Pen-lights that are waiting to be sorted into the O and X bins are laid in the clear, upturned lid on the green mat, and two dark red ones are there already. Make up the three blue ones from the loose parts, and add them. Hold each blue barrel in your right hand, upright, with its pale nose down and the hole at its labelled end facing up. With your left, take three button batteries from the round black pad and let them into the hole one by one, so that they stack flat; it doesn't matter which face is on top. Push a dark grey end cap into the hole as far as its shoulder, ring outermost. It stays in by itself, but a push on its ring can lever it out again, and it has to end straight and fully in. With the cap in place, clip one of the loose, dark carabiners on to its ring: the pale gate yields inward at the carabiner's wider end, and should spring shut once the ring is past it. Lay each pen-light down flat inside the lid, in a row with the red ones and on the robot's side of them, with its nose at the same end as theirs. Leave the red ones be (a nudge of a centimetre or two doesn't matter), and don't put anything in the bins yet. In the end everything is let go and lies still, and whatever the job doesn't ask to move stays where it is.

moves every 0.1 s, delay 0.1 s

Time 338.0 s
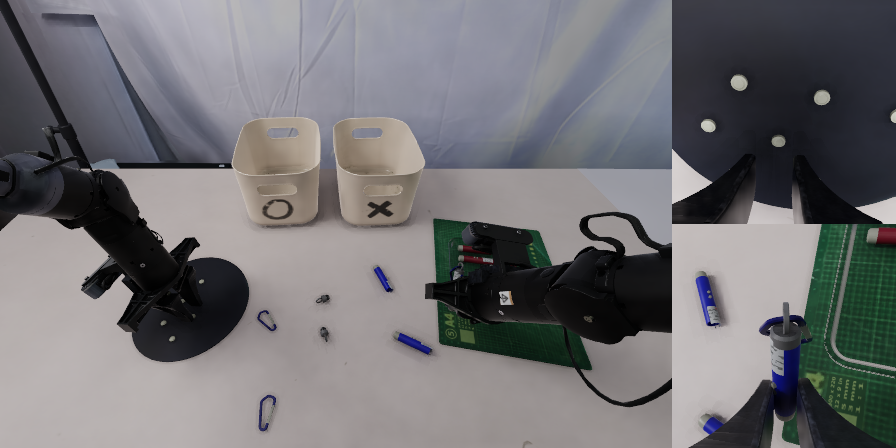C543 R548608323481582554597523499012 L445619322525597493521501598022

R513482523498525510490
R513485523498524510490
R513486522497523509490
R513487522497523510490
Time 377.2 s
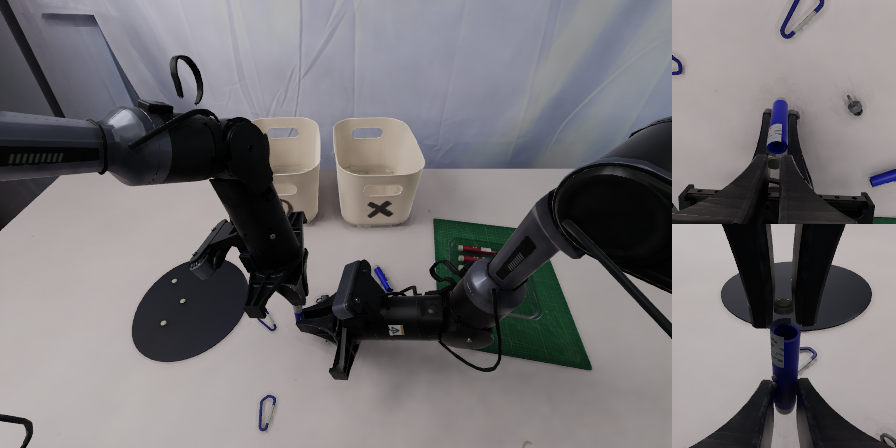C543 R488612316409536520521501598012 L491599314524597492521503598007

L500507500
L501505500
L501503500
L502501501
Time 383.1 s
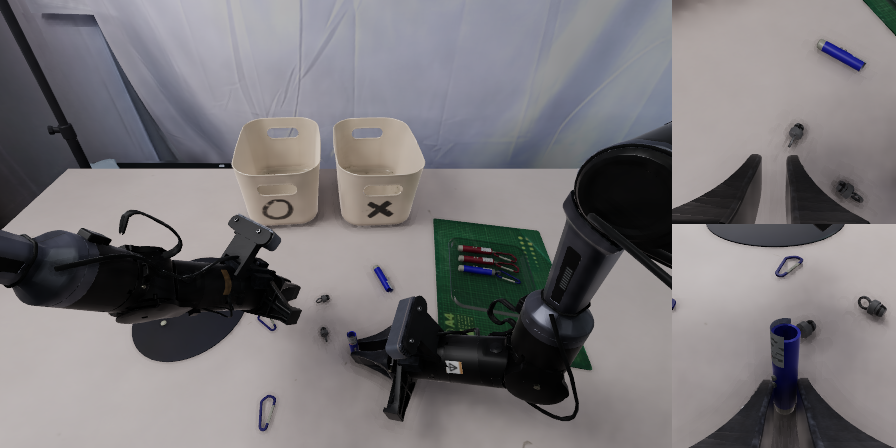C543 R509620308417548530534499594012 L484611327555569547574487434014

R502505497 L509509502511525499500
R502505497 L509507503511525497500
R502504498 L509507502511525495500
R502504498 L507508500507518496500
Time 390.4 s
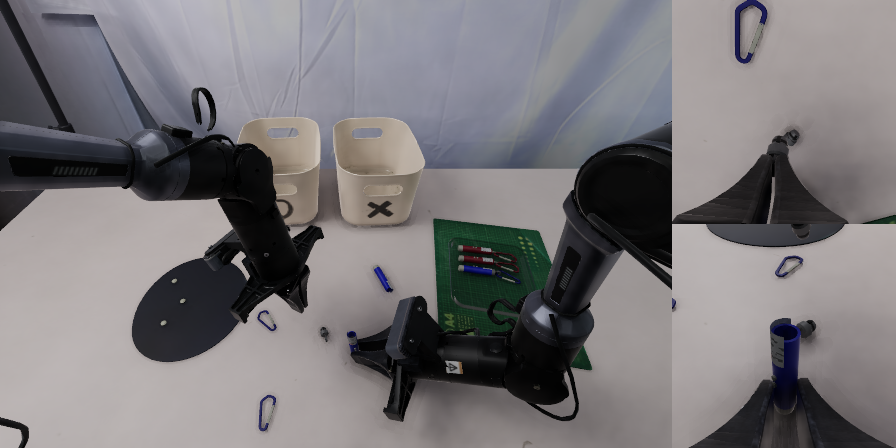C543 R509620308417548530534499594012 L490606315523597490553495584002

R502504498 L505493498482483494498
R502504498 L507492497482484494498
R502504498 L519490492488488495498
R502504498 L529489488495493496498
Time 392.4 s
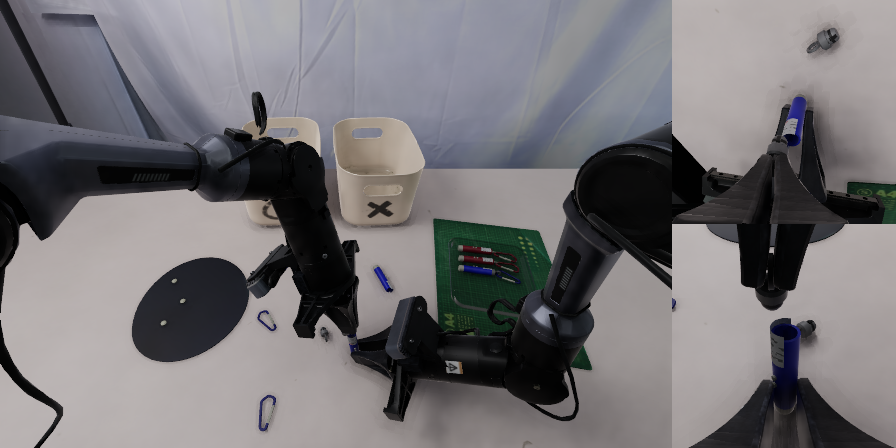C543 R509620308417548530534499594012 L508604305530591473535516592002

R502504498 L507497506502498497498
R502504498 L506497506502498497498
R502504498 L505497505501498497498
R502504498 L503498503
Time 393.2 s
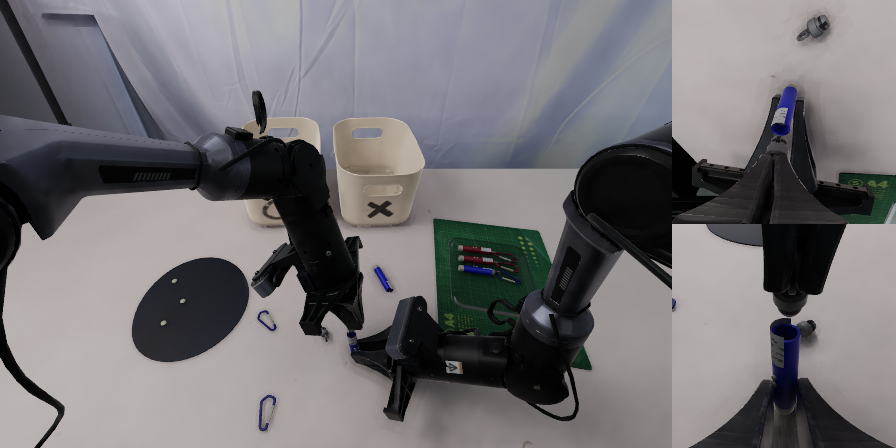C543 R509620308417548530534499594012 L510603306534591474534514593002

R502504498 L498503499500499501498
R502504498 L496506498498497501498
R502504498 L496508498498498501498
R502504498 L497509497
R502504498 L497509497
R502504498 L497510496
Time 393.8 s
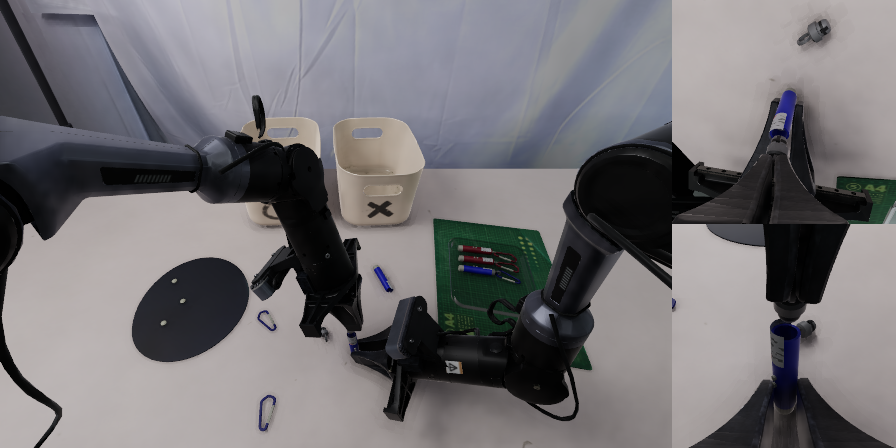C543 R509620308417548530534499594012 L510604306534590474532514594002

R502504498 L498509496
R502504498 L499507496
R502504498 L500506496
R502504498 L501506496
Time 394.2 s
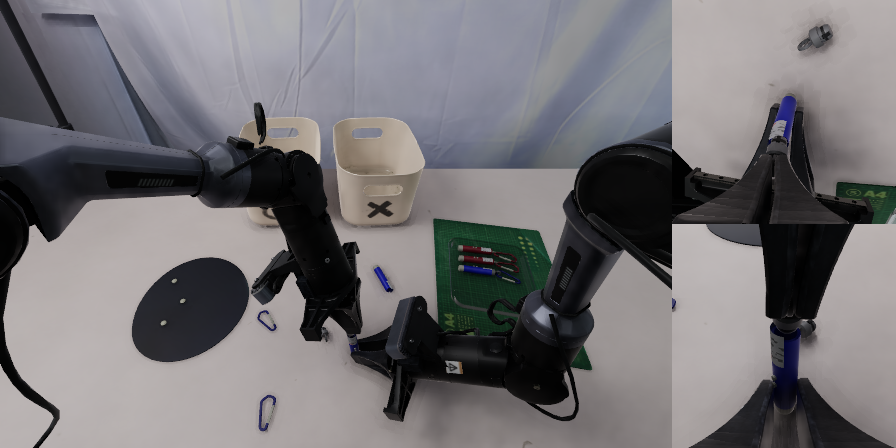C543 R509620308417548530534499594012 L510606306534590475531515594002

R502504498 L500506496
R502504498 L499506496
R502504498 L498506496497500495499
R502504498 L497507497495500489498
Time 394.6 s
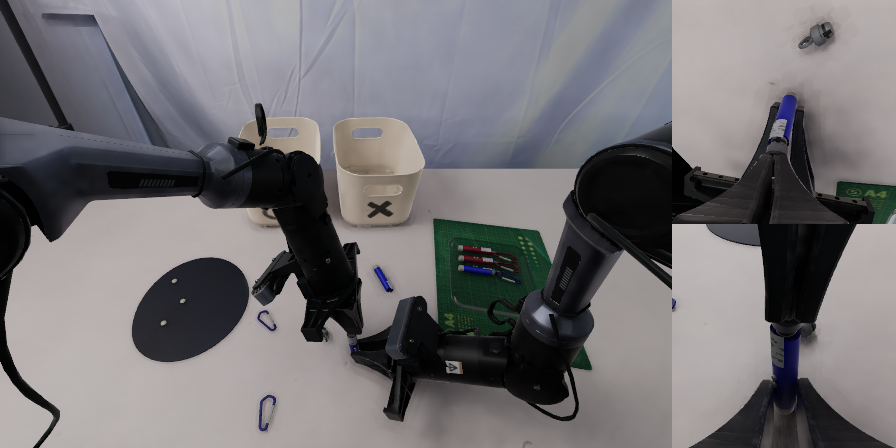C543 R509620308417548530534499594012 L510606306535590474531515594002

R502504498 L496507497493501485498
R502504498 L496506498493501483499
R502504498 L496506498493501483499
R502504498 L496507499493501482499
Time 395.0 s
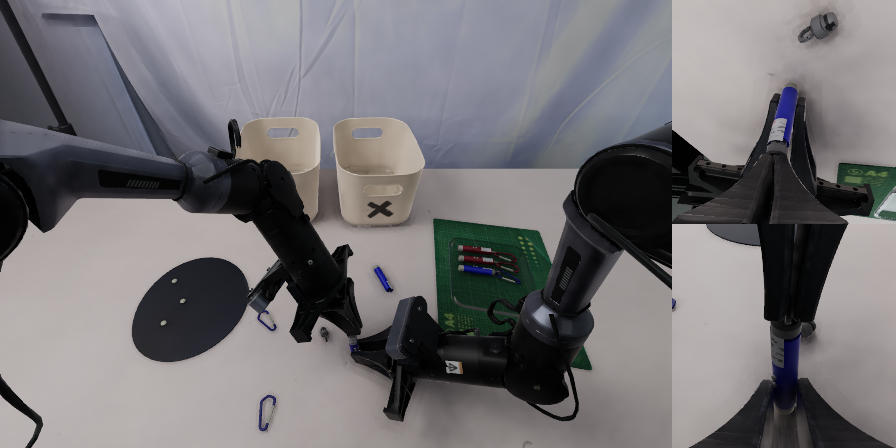C543 R509620308417548530534500594012 L510606306550581469534515593002

R502504498 L497510498494501488499
R502504498 L497513498497501495499
R502504498 L498514498
R502504498 L497515498
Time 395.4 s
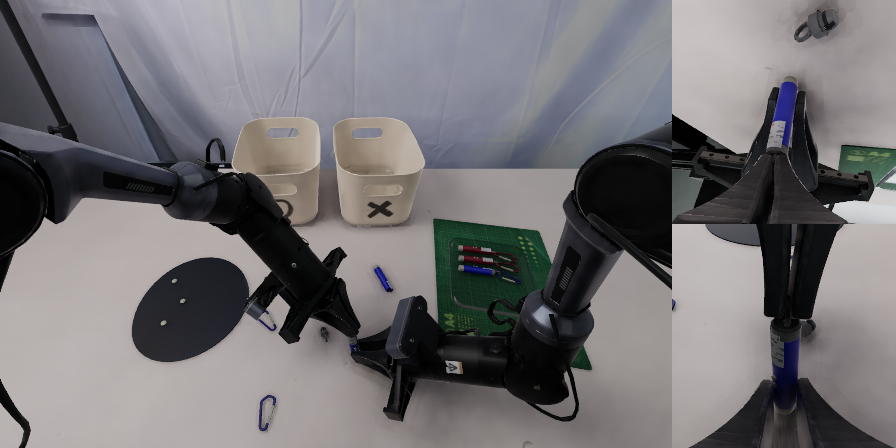C543 R509620308417548530534500594012 L510606306561572465537514592002

R502504498 L497518498
R502504498 L497520498
R502504497 L497520497
R502504497 L497519497499500503499
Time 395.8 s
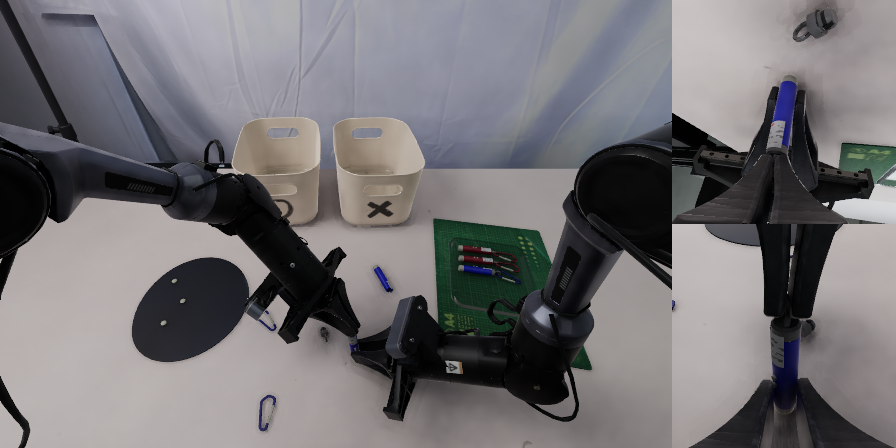C543 R509620308418548530535500594012 L510606306562570465537514592002

R502504497 L497519497499499503499
R501504498 L497519497499499503499
R501504498 L497519497499499503499
R501504497 L497519497499500504499
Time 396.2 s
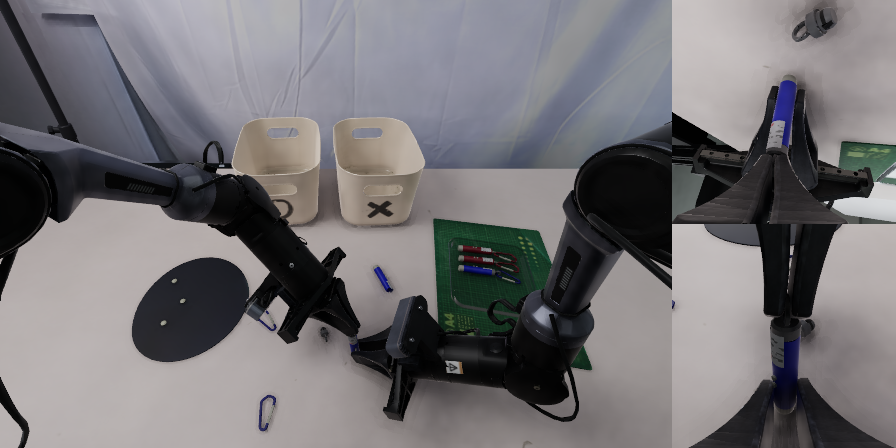C543 R509620308418548530535500594012 L510606306562570465537513592002

R501504497 L497519497499500504499
R501504497 L497519497499500504499
R502504497 L498515498499500504499
R501504497 L498510499499500504499
R501504498 L499506499499500504499
R501504497 L500502500499500504499
R501504497 L500502500499500504514
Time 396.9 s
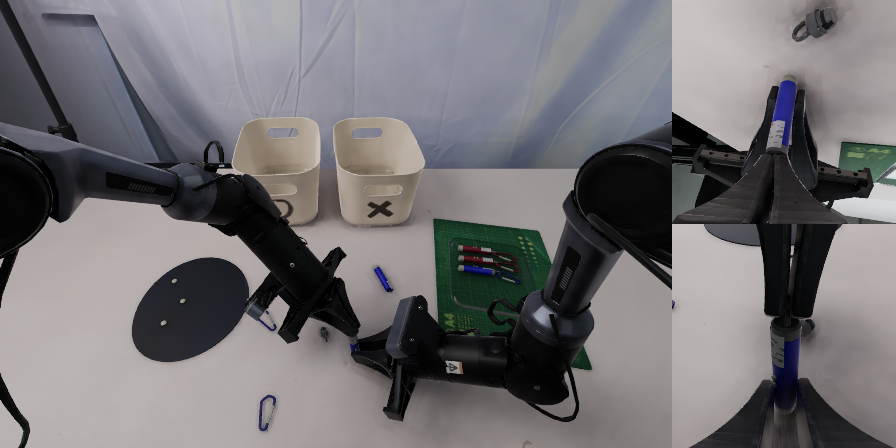C543 R509620308418548530535501594012 L510606306562570464537514592002

R501504497 L499503501500499503508
R501504497 L499504500
R501504497 L499503498
R501504497 L499503497
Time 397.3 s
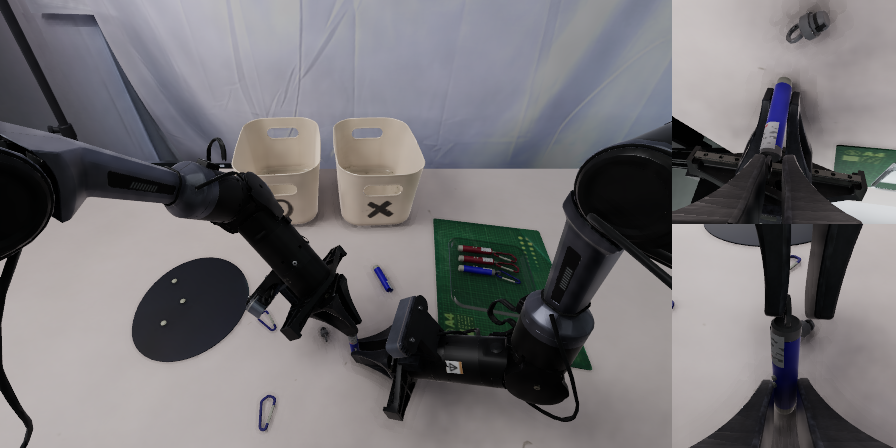C543 R509620308418548530535501594012 L510606307561571466536514592010

R501504497 L499503497
R501504497 L499503497
R501504497 L494497500500501501500
R501504497 L488491502501502501500
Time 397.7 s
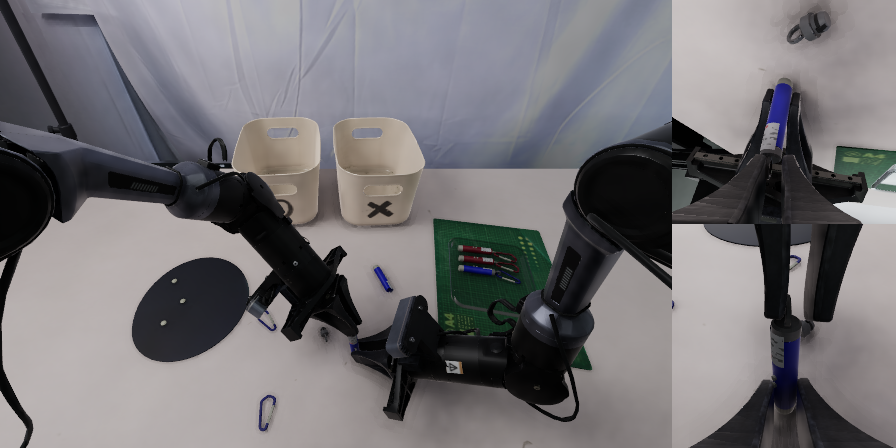C543 R509620308418548530535501594012 L510607307560572466536514592010

R501504497 L482489505508506503500
R501504497 L477487507514511505500
R501504497 L475490508518514506500
R501504497 L474493510520515507500
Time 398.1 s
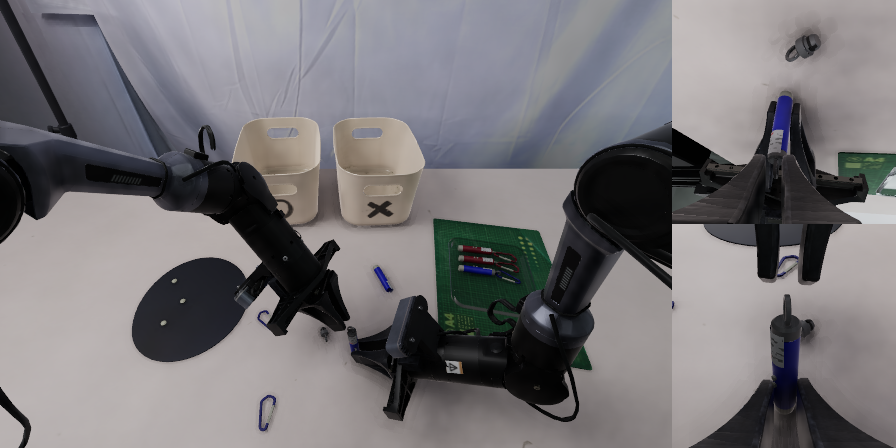C543 R509620308418548530535501594012 L504605308554578468541508591010

R501504497 L474499511520516508519
R501504497 L474503512519517509519
R501504497 L474508512517518510525
R501504497 L473510511517519511517
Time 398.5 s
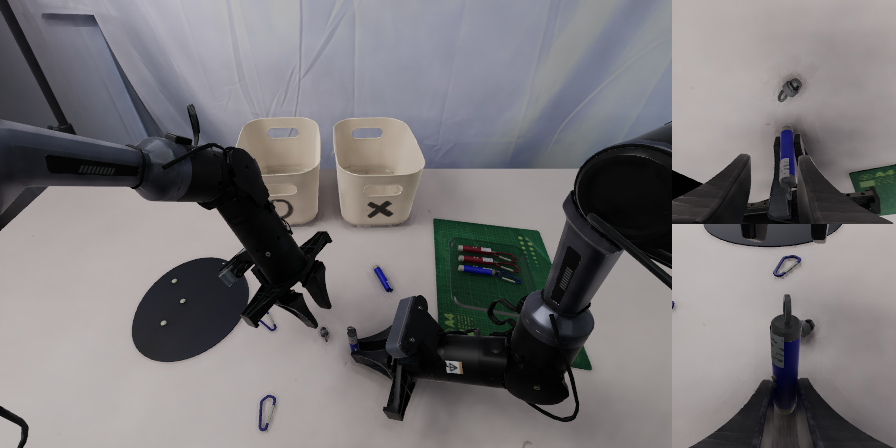C543 R509620308418548530535501594012 L496606312542588477556495583032

R502504497 L474510511516520511522
R501504497 L475510511515520511516
R501504497 L475510510514521512507
R501504497 L475510510513521512500
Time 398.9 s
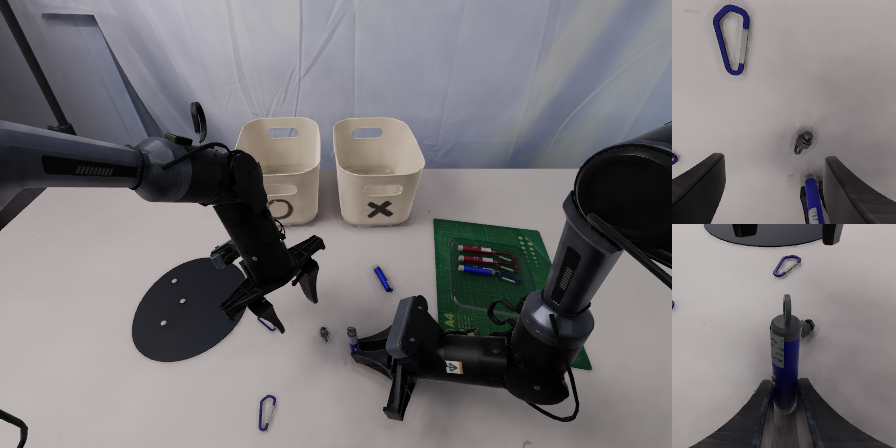C543 R509620308418548530535500594012 L487611315526595484573492568058

R501504497 L483506507509515508500
R501504497 L484506507508514508500
R501504497 L485506506507514508500
R501504497 L485506506507514508500
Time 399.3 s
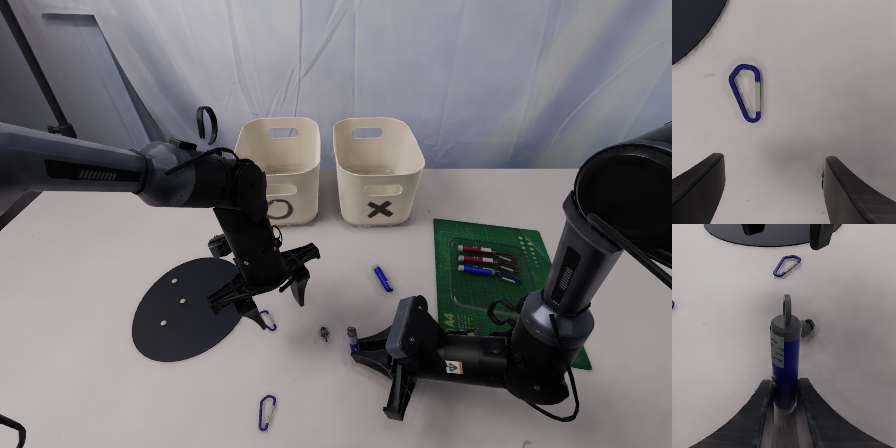C543 R509620308418548530535500594012 L480614317513599490584494554058

R501504497 L489504504504510505500
R501504497 L491504503503509504500
R501504497 L491504503503508504500
R501504497 L490505503503509505500
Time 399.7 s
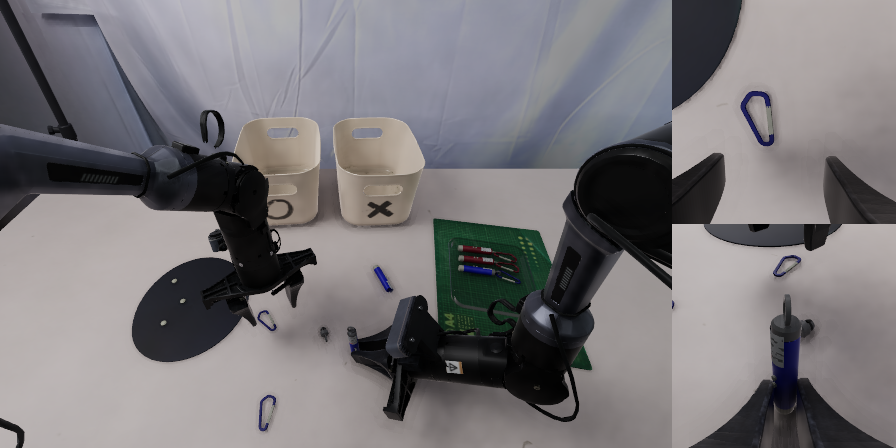C543 R509620308418548530535500594012 L477615318507600494589497545058

R501504497 L490505503503509505500
R501504497 L491505503503509505500
R501504497 L491505503502509505500
R501504497 L494504502502530503500
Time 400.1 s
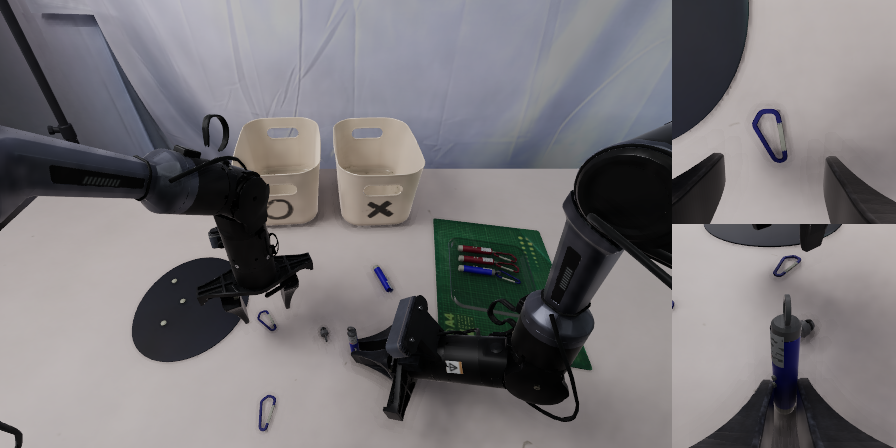C543 R509620308418548530535500594012 L474617320502600497593500538058

R501504497 L496503500501551502500
R501504497 L498501500501567501500
R501504497 L499501500500572501500
R501504497 L499501499500574501500
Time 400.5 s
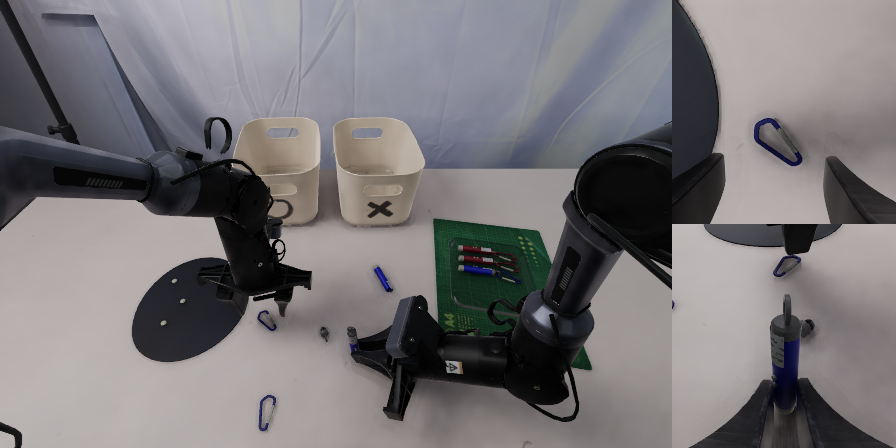C543 R509620308418548530535500594012 L472617320499600498599500486058

R502504497 L499501500500574501500
R501504497 L499500500500551500500
R501504497 L499500500500527500500
R501504497 L499500500500509500500
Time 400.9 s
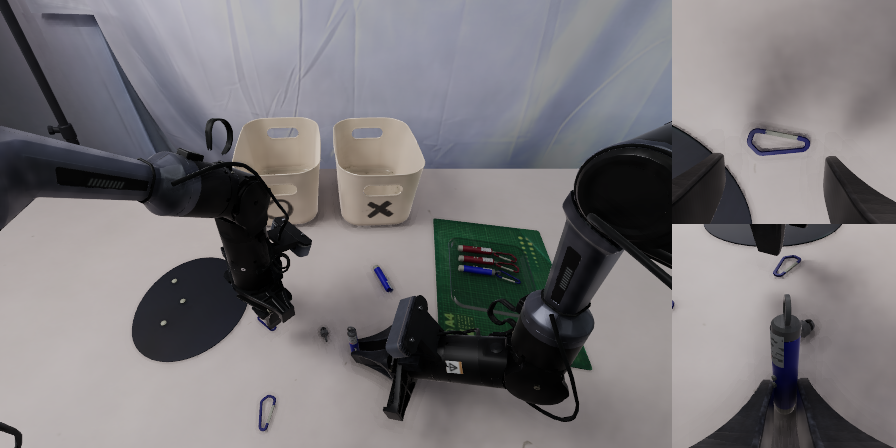C543 R509620308418548530535500594012 L471618321499600498567499425058

R501504497
R501504497
R501504497
R501504497
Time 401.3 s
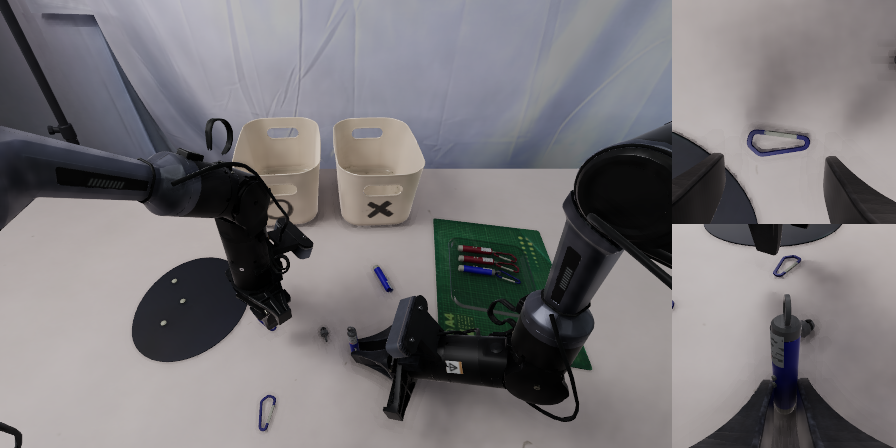C543 R509620308418548530535500594012 L471618322499600498563499423058

R501504497
R501504497 L500509498
R501504497 L500518496
R501504497 L499522496
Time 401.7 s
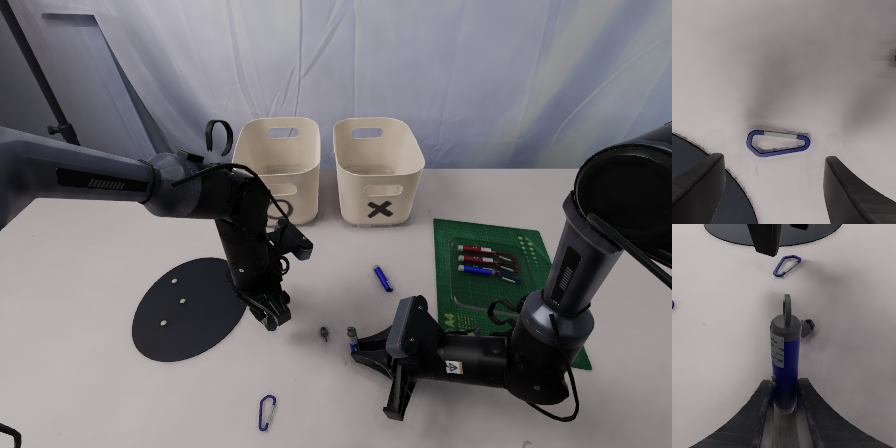C543 R509620308418548530535500594012 L470619321499600498563499422058

R501504497 L500522496
R501504497 L501518498
R502504497 L502516499
R501504497 L502510500
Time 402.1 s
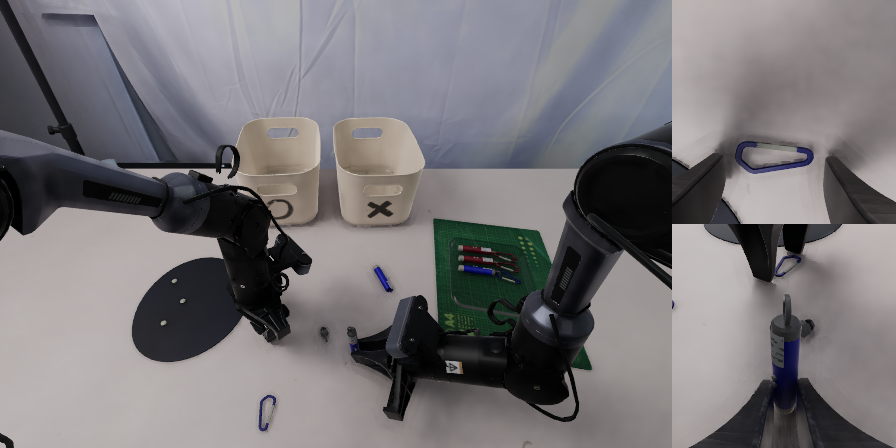C543 R509620308418548530535500594012 L470625320499600498563499422058

R501504497 L502506499
R502504497 L502507500
R501504497 L502507500
R501504497 L502507500
R501504497 L502507499
R501504497 L502507499500501500490
R501504497 L502507500500501500490
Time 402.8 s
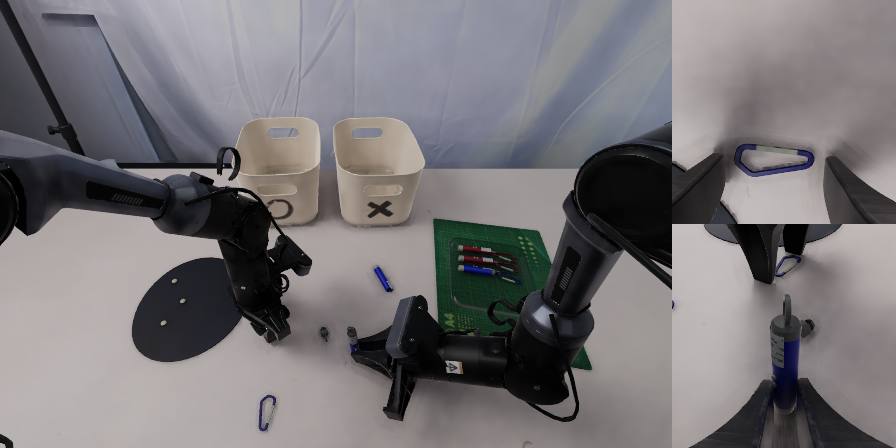C543 R509620308418548530535500594012 L470626321499600498563500422056

R501504497 L502507499499501500460
R501504497 L501507497499500500460
R502504497 L502495498498500500460
R501504497 L503483501498500500460
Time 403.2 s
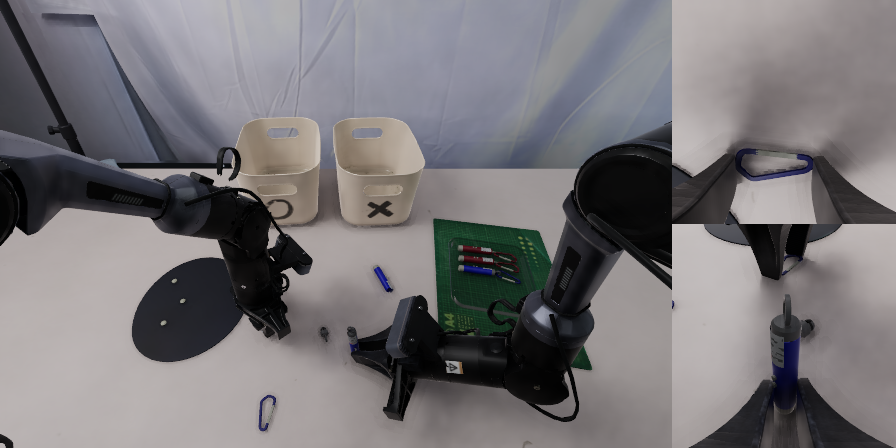C543 R509620308418548530535500594012 L470626321499600500562500422044

R501504497 L503485500498520501460
R501504497 L502488500499540500490
R501504497 L502491499500555500490
R501504497 L502492500500560500490
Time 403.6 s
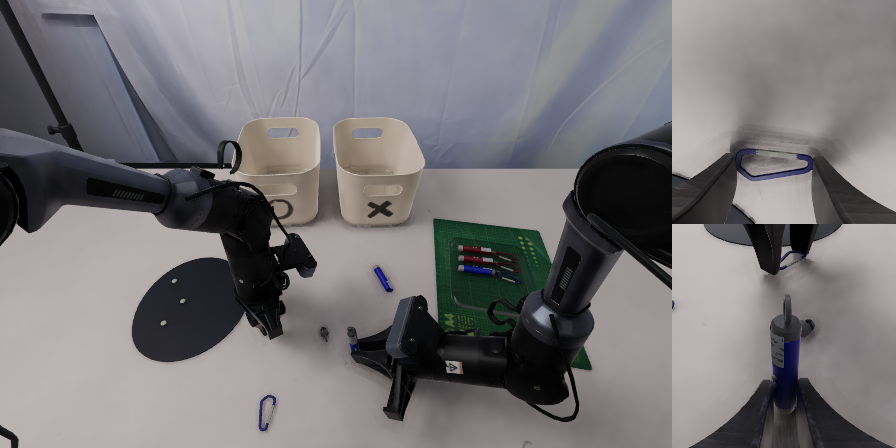C543 R509620308418548530535500594012 L470624322498600499540499408044

R501504497 L502492500500561500490
R502504497 L502492500500562500490
R501504497 L501498500500542500490
R501504497 L501504499500522500490
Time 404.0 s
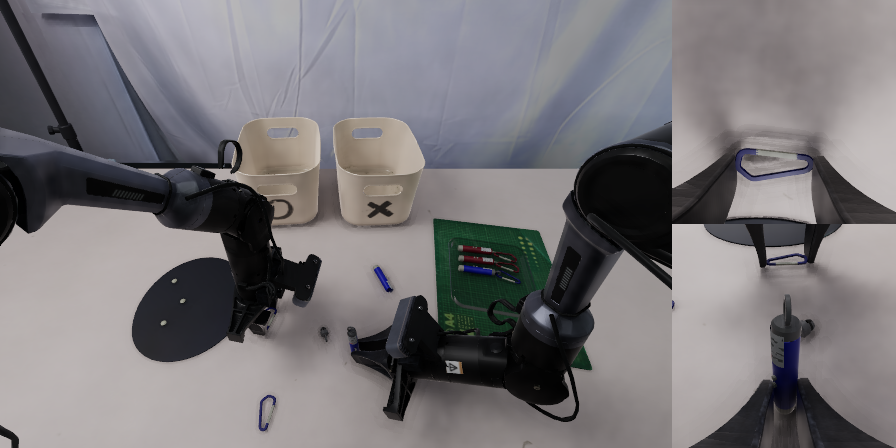C543 R509620308418548530535500594012 L471624323499600499474498404044

R501504497 L501506500500506500490
R501504497 L500508499
R501504497 L500505499
R501504497 L500502499
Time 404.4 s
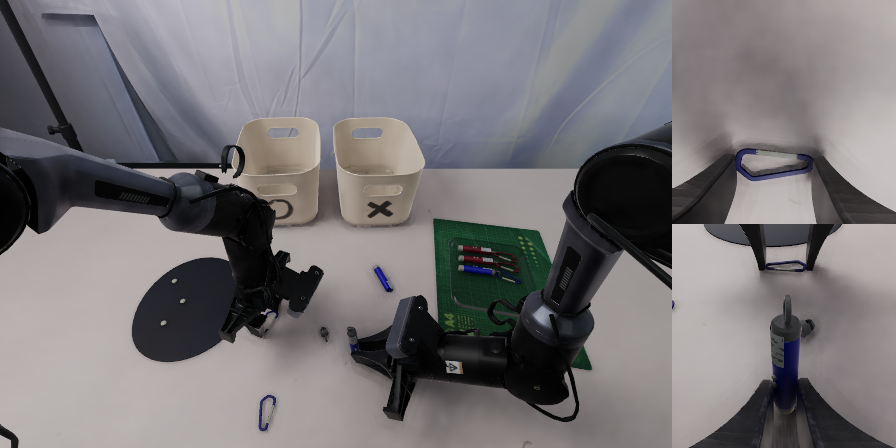C543 R509620308418548530535500594012 L471626324499600499462498407044

R501504497 L500502499500500500514
R501504497 L500502499500500500511
R501504497 L501502499500500500508
R502504497 L500502498
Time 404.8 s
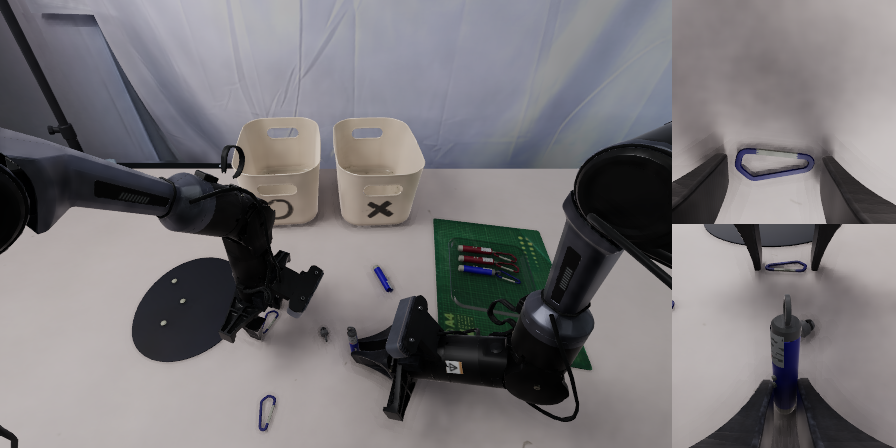C543 R509620308418548530535500594012 L471626324499600499462498407054

R502504497 L500501498
R501504497 L500501498
R501504497 L500502498
R501504497 L500502499
R501504497 L500487498
R502504497 L500472498
R502504497 L501472498499493500505
R501504497 L503475499499486500505
R501504497 L504485499500478500500
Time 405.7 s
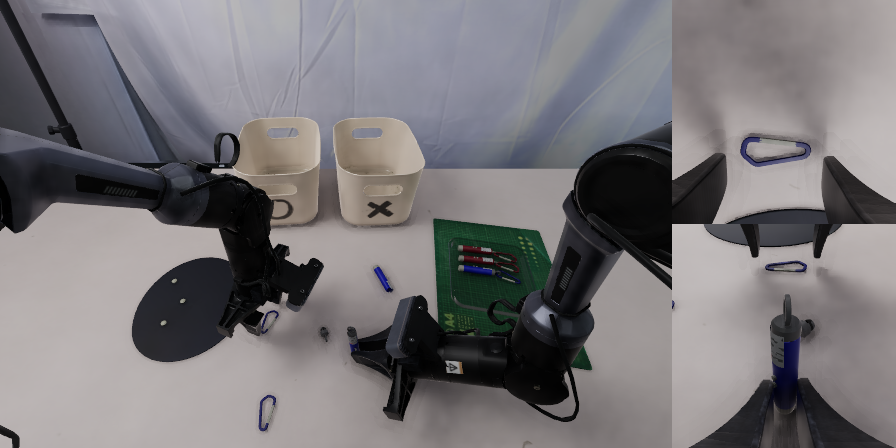C543 R509620308418548530535500594012 L471621324499600499465499406057

R502504497 L504490498500475500500
R501504497 L503491498500458500500
R501504497 L502491499500443500500
R502504497 L501492500500432500500
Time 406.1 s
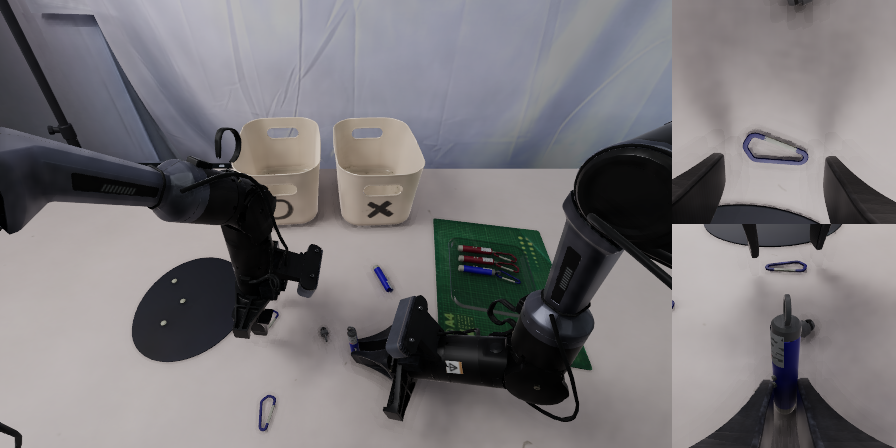C543 R509620308418548530535500594012 L472620323499600498498498400058

R502504497 L501492500500428500500
R501504497 L501492500500427500500
R501504497 L501492500500426500500
R501504497 L501492500500426500500
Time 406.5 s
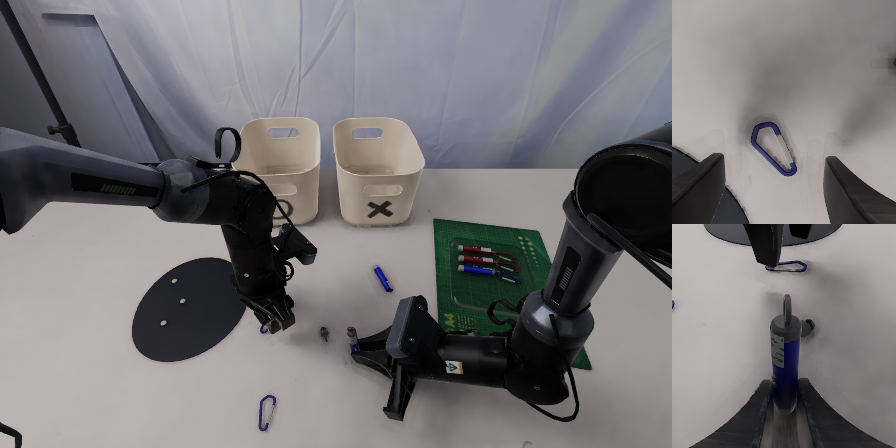C543 R509620308418548530535500594012 L472620321499600498570500429058

R501504497 L501492500500426500500
R501504497 L501492500501427500500
R502504497 L501492500501427500500
R501504497 L502492500501427500500
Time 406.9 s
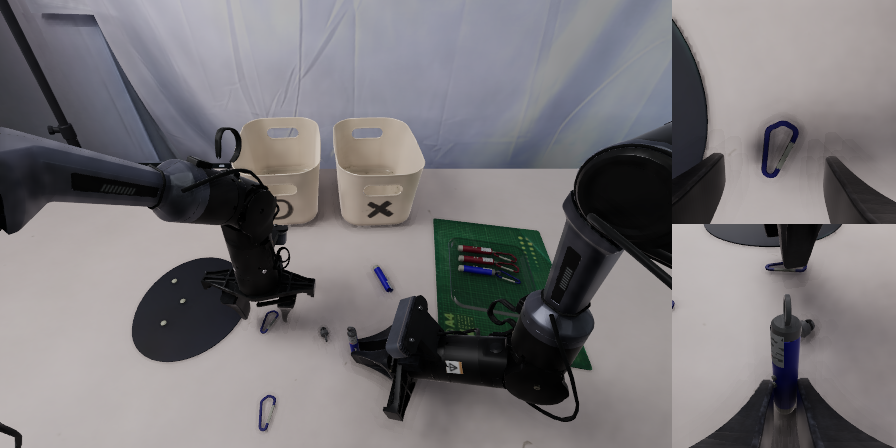C543 R509620308418548530535500594012 L473620320498600498600502503058

R501504497 L501492500501427499500
R501504497 L501492500501427499500
R501504497 L501492500501427500500
R502504497 L501493500500450500500
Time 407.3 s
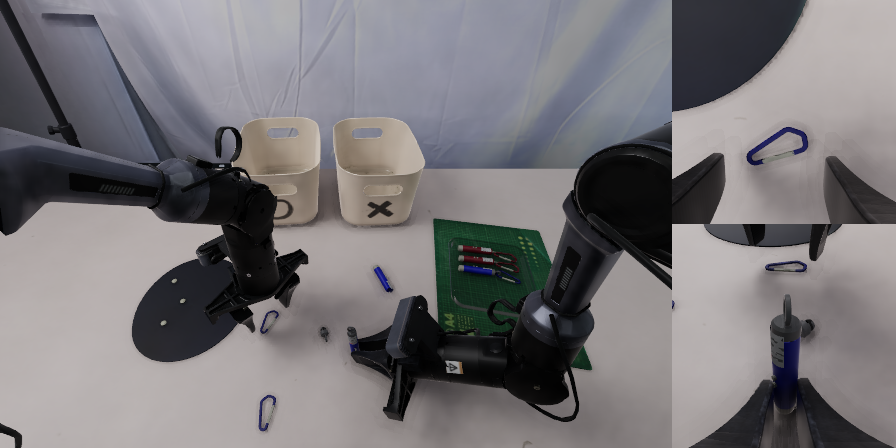C543 R509620308418548530535500594012 L475619320499600498566502575058

R501504497 L501493500500473500500
R501504497 L500493501500492500500
R501504497 L500493501500497500500
R501504497 L500493501
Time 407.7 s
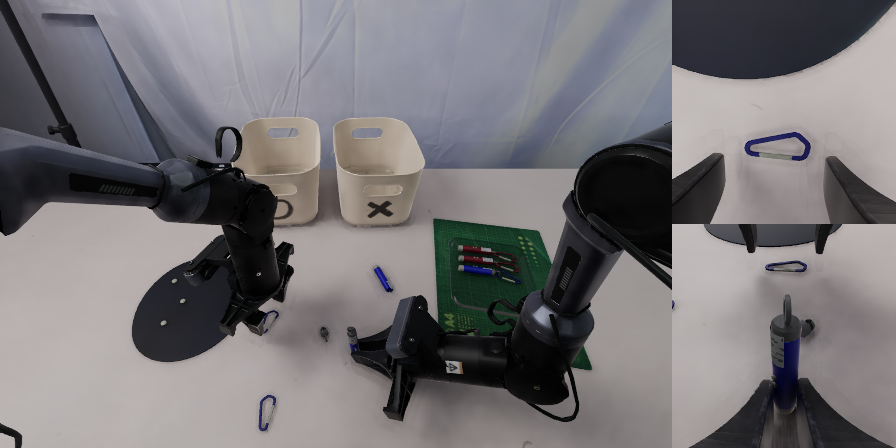C543 R509620308418548530535500594012 L475619320499600498539502592058

R501504497 L500493501
R501504497 L500494500
R501504497 L500496500
R501504497 L500498500
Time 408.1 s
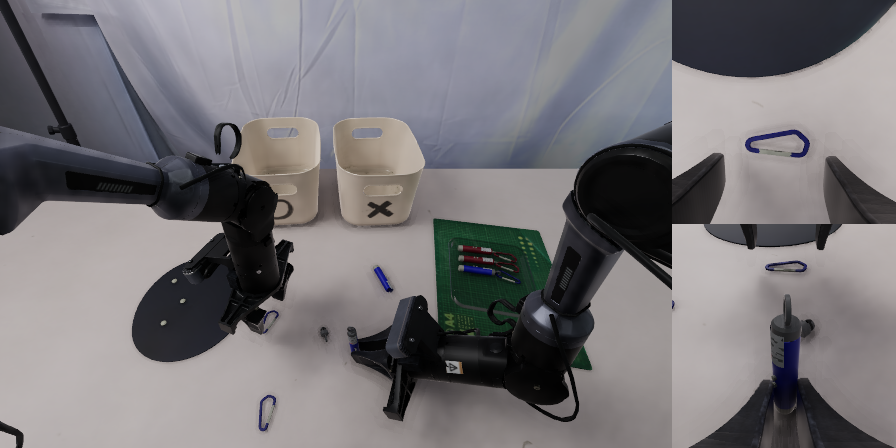C543 R509620308418548530535500594012 L476618320499600498538502592058

R501504497
R501504497
R502504497
R501504497 L501509498
R501504497 L501517496
R501504497 L501522496
R501504497 L501526496
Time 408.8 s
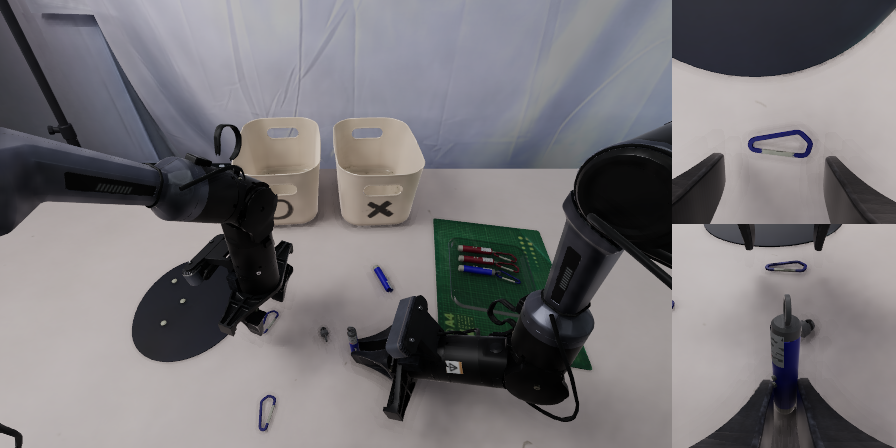C543 R509620308418548530535500594012 L475619319499600498538502593058

R501504497 L501524497
R502504497 L501521497
R502504497 L501515497
R501504497 L501511498
